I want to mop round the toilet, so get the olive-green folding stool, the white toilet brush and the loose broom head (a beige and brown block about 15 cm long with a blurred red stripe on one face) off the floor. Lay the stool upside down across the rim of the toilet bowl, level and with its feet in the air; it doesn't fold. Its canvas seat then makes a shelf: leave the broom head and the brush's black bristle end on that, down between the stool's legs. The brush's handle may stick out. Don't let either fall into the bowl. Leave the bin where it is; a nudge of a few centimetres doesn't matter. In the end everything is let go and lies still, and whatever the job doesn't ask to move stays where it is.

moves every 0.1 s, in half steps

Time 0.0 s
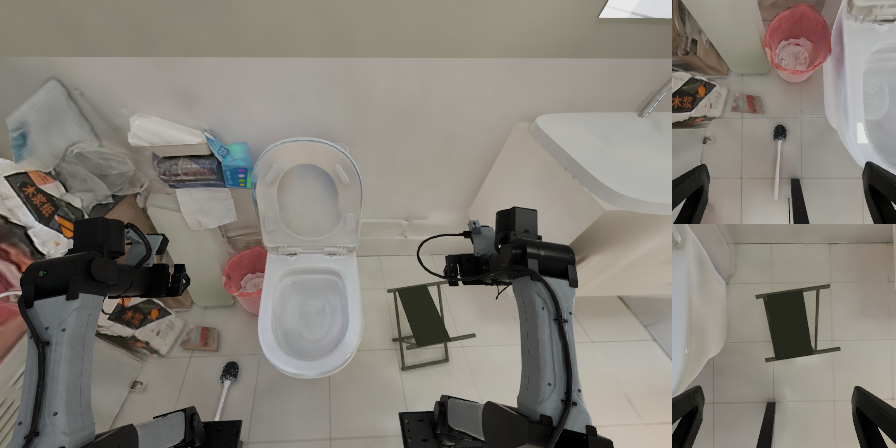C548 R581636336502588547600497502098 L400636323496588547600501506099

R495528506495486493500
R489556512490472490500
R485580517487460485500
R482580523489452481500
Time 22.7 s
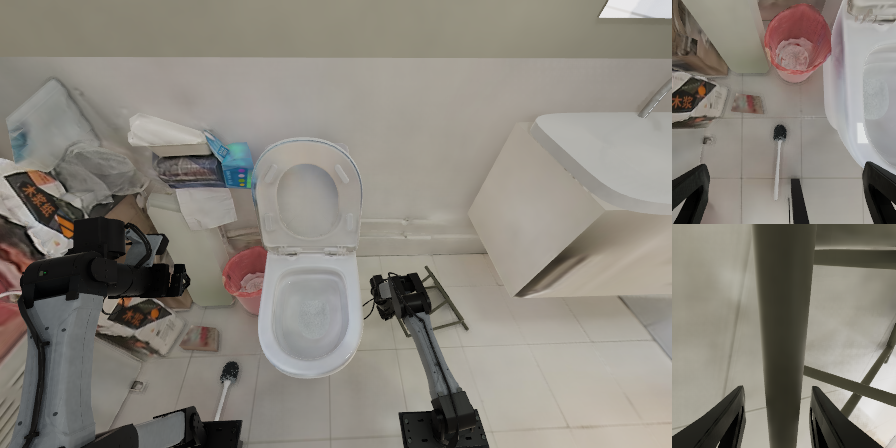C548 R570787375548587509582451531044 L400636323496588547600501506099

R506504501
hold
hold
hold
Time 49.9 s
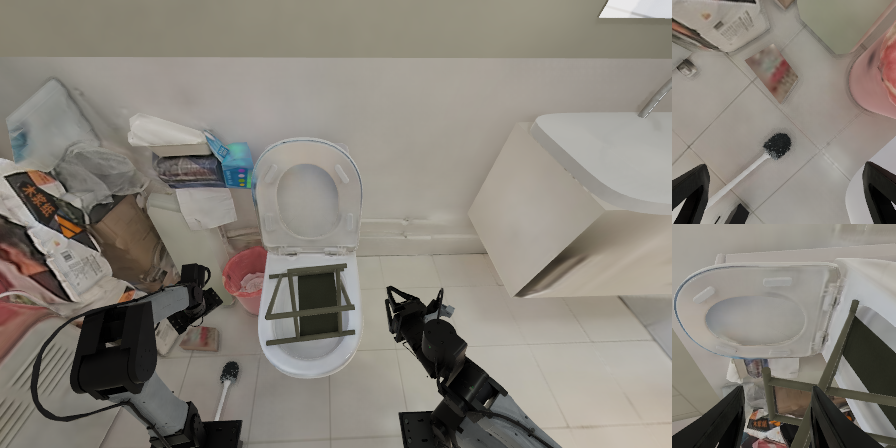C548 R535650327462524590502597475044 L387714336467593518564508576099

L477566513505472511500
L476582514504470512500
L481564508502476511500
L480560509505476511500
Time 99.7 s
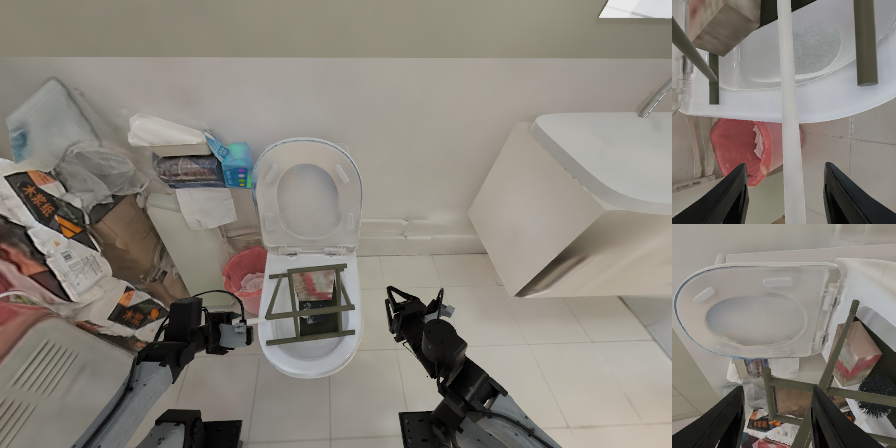C548 R535650327462523590502597475045 L432687323539573556510557419050

done
